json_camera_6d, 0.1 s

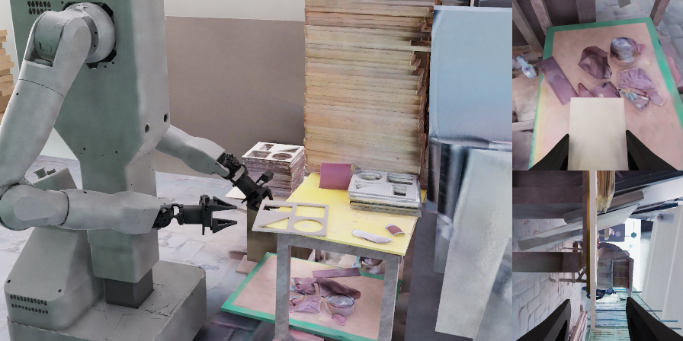R -68 131 1738, 100 1 4, 2 -94 -35, 44. L 51 138 2043, 69 71 -13, -47 31 -83, 42. Base. Camera 1307, 0 -94 -34
{"right": {"position": [-0.068, 0.131, 1.738], "rotation": [-0.033, -0.347, 0.937, 0.023, -0.938, -0.347], "gripper": 0.044}, "left": {"position": [0.051, 0.138, 2.043], "rotation": [0.548, -0.631, -0.549, -0.471, 0.309, -0.826], "gripper": 0.042}, "base": [0.000, 0.000, 0.000]}

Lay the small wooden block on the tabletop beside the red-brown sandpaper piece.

{"right": {"position": [-0.068, 0.131, 1.737], "rotation": [-0.032, -0.347, 0.937, 0.023, -0.938, -0.347], "gripper": 0.045}, "left": {"position": [0.046, 0.101, 2.015], "rotation": [0.525, -0.663, -0.533, -0.457, 0.308, -0.834], "gripper": 0.000}, "base": [0.000, 0.000, 0.000]}
